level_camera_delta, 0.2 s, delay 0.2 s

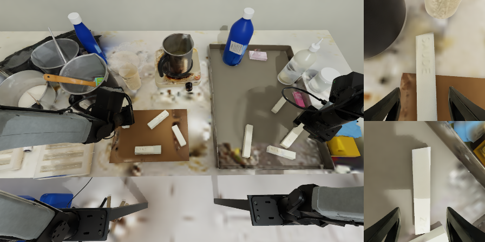R 434 532 215, 15 98 13, 68 -1 -73, 55. L -227 560 296, -8 78 62, 99 1 12, 58. Camera 599, 0 91 42, 100 0 0

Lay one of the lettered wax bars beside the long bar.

R500500500500500500501 L501518514503501499499
